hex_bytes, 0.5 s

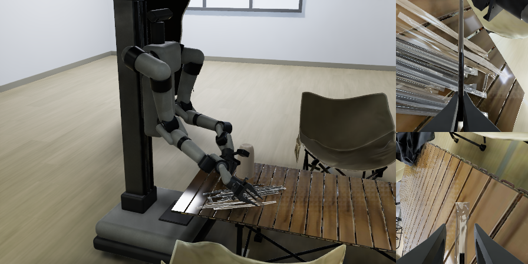R 232 808 1436, 81 46 -36, -56 78 -26, 29. L 130 808 1637, -3 58 -81, -71 -58 -39, 4. Base. Camera 875, 0 34 94, 100 0 0

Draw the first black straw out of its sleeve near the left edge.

800800800800800800A998717C18B380C7DA7D2FDD800800800
